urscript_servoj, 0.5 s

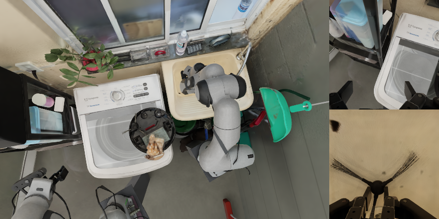R joints -21 56 0 -118 1 174 -92, 485 -517 -178, 0 0 -100, 94 -34 0, 25. L joints 5 -63 6 -163 1 125 8, 342 385 383, 43 -1 -90, -1 -100 0, 88. Camera 232 -130 1311, 12 -7 -99, -50 -87 0
servoj([-0.3639, 0.9810, -0.0008, -2.0547, 0.0121, 3.0317, -1.6132]) # right
rq_move(183) # right
servoj([0.0945, -1.0931, 0.1010, -2.8391, 0.0189, 2.1795, 0.1464]) # left
rq_move(1) # left

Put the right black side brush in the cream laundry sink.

servoj([-0.3509, 0.9760, -0.0102, -2.0594, 0.0117, 3.0319, -1.6093]) # right
rq_move(81) # right
